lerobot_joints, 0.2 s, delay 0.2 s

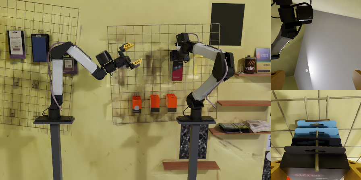R joints 29 45 58 -37 27 11, 265 -338 524, 94 1 -35, 1 -100 1, 65. L joints -79 93 50 72 5 -113, 70 -57 571, 7 -87 49, 30 49 82, 86. Camera -1370 -4 667, 98 -4 -21, -3 -100 1
{"right_j1.pos": 29.1, "right_j2.pos": 44.7, "right_j3.pos": 58.0, "right_j4.pos": -36.8, "right_j5.pos": 26.9, "right_j6.pos": 10.6, "right_grip.pos": 69, "left_j1.pos": -79.3, "left_j2.pos": 93.0, "left_j3.pos": 50.1, "left_j4.pos": 72.3, "left_j5.pos": 4.9, "left_j6.pos": -113.0, "left_grip.pos": 91}

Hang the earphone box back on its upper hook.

{"right_j1.pos": 29.2, "right_j2.pos": 44.4, "right_j3.pos": 57.0, "right_j4.pos": -36.2, "right_j5.pos": 27.1, "right_j6.pos": 10.4, "right_grip.pos": 58, "left_j1.pos": -79.3, "left_j2.pos": 93.0, "left_j3.pos": 50.1, "left_j4.pos": 72.3, "left_j5.pos": 4.9, "left_j6.pos": -113.0, "left_grip.pos": 92}
